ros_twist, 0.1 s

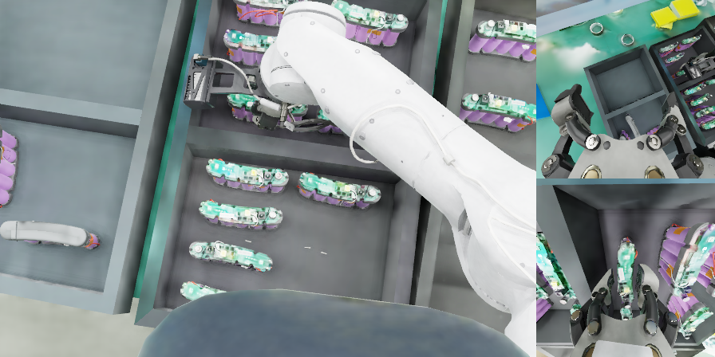R 463 76 93, 0 24 -97, 100 0 0, 39. L 453 442 367, 73 -33 -60, -39 -92 3, 121. Camera 190 24 1049, 17 3 -98, 15 -99 0

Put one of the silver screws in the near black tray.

right_twist: {linear: {x: -0.011, y: -0.008, z: 0.148}, angular: {x: 0.00, y: 0.00, z: 0.00}}
right_gripper: {position: 0.039}
left_twist: {linear: {x: 0.000, y: 0.000, z: 0.000}, angular: {x: 0.00, y: 0.00, z: 0.00}}
left_gripper: {position: 0.121}
